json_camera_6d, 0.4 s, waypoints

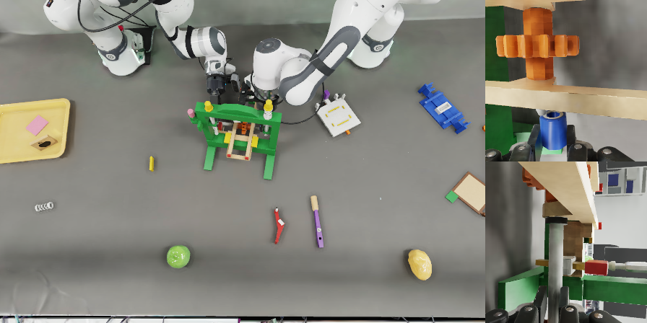R -103 -159 1116, 0 99 -13, -7 -13 -99, 12. L 91 -131 1101, 4 55 83, 14 -83 54, 22. Camera 1061, -4 -32 -95
{"right": {"position": [-0.103, -0.159, 1.116], "rotation": [0.998, -0.013, -0.065, -0.066, -0.133, -0.989], "gripper": 0.012}, "left": {"position": [0.091, -0.131, 1.101], "rotation": [-0.989, -0.092, 0.115, 0.140, -0.828, 0.543], "gripper": 0.022}}

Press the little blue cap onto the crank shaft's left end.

{"right": {"position": [-0.088, -0.157, 1.113], "rotation": [0.996, -0.062, -0.063, -0.071, -0.131, -0.989], "gripper": 0.000}, "left": {"position": [0.082, -0.125, 1.095], "rotation": [-0.989, -0.088, 0.119, 0.140, -0.819, 0.556], "gripper": 0.000}}
